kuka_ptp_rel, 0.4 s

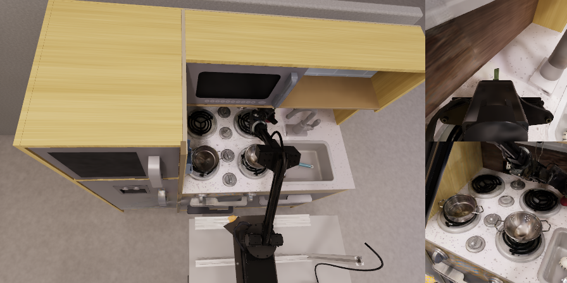R joints -3 44 -2 -86 36 119, 470 -127 134, 50 -64 -58, -79 -62 1, 8. Camera -1 250 1005, 37 -14 -92, -5 -99 13

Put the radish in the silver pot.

PTP_REL {A1 0.85, A2 -8.85, A3 9.24, A4 1.60, A5 -2.35, A6 -2.34}
GRIP(0.0)
